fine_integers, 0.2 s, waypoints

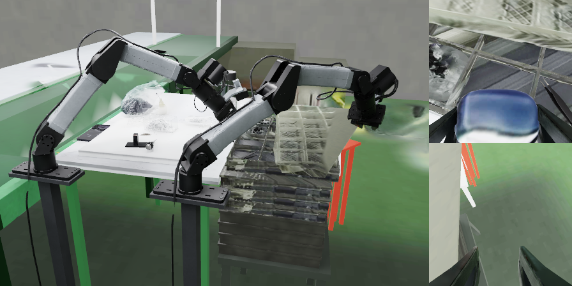R 416 -709 122, 65 -22 -73, -30 -95 2, 38. L 330 -291 119, 28 -67 -69, -92 -39 0, 65. Camera -901 -545 552, 89 25 -37, 27 -96 1
41647,-70901,12168,27760,-4125,10963,3815,33022,-29140,11929,21171,-14054,9169,6510

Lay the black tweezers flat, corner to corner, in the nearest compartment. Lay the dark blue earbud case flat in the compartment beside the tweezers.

41825,-70090,11191,28193,-4118,10893,3838,33441,-29339,10855,21508,-13860,9058,2404
